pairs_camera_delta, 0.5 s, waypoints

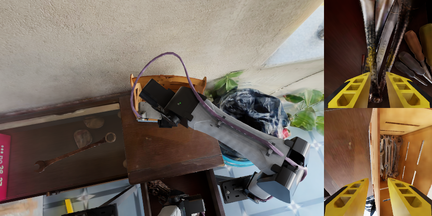R 13 18 640, -12 7 99, 3 -100 8, 37. L 50 407 777, 3 32 95, -28 91 -30, 28. Camera 758, 0 -31 -95

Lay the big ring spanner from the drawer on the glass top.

R: position x=+0 y=-1 z=-4 rotation rx=+0.4 ry=-0.5 rz=+0.2 grip=-1 | L: position x=+3 y=-1 z=+0 rotation rx=+0.0 ry=+0.3 rz=-0.2 grip=-1
